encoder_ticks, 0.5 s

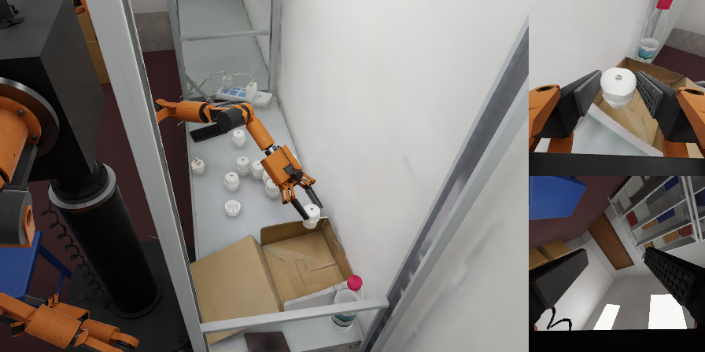R joints 73 -95 -68 -73 6 142 34, -199 -212 80, -90 44 -5, -40 -76 51, 73. L joints -107 -112 129 -81 -9 54 17, 588 -124 187, 45 -69 -57, -83 -55 1, 46. Camera 331 -744 1008, 13 68 -72, 98 -18 1
2880,970,1277,1222,2120,3666,2431,73,836,773,3520,1126,1947,2662,2237,46

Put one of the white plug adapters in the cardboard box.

2880,970,1277,1222,2120,3666,2431,73,760,736,3700,1372,2045,2476,1976,30
